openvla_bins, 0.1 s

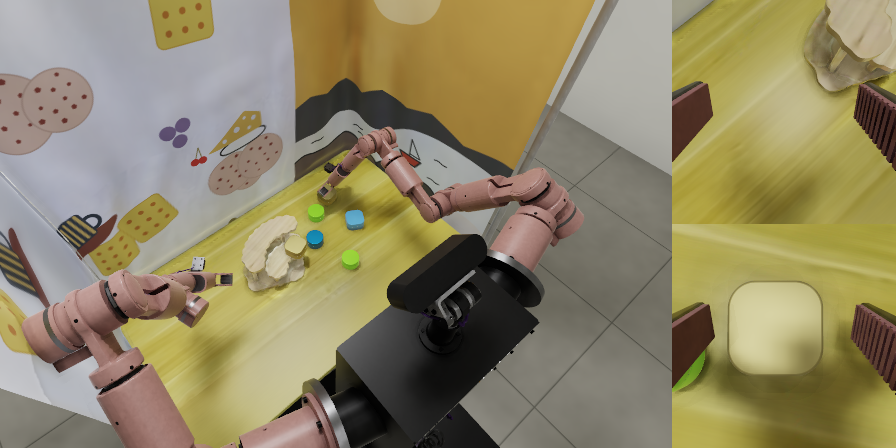R -31 -124 1521, -35 30 89, 60 -66 46, 76. L -328 139 1148, 1 5 100, 100 2 -1, 80. Camera 1226, 0 -57 -82

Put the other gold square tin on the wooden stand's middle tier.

128 131 133 128 128 128 233 128 128 128 128 128 128 255
